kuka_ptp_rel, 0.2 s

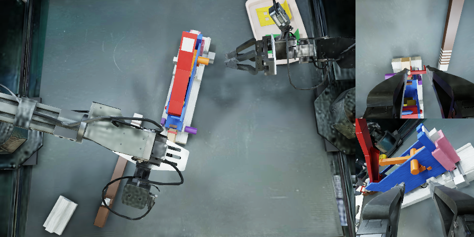R joints -43 -7 66 -49 -54 65, 128 -126 139, 7 97 -24, 73 -21 -65, 31. L joints -15 14 1 4 76 91, -85 60 127, 7 1 -100, 30 95 3, 23. Camera -199 8 874, 24 0 -97, -4 -100 -1

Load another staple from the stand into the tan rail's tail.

R: GRIP(31.3)
L: PTP_REL {A1 1.68, A2 2.67, A3 -2.69, A4 0.41, A5 0.30, A6 0.69}
L: GRIP(20.8)
